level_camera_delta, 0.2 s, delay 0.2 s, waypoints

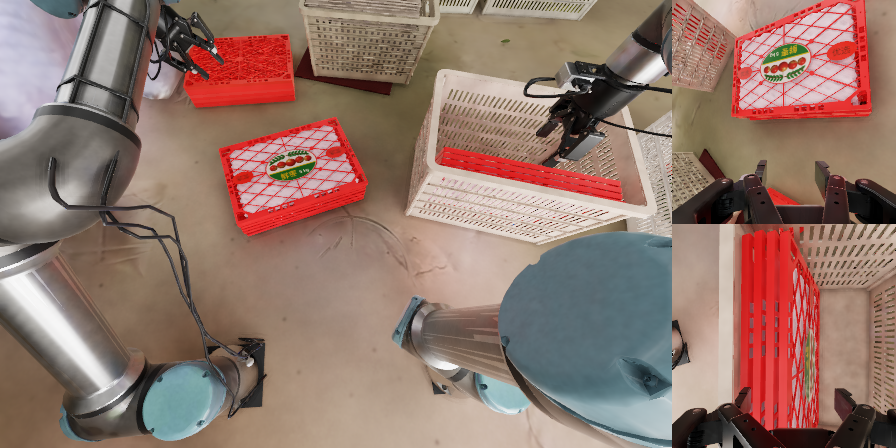R 466 438 362, -4 99 -10, 24 10 97, 88. L -320 452 637, 51 86 4, -81 50 -30, 55. Camera 749, 1 92 39, 100 -2 0

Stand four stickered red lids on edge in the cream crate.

R500474500500500500500 L500500500500500500499
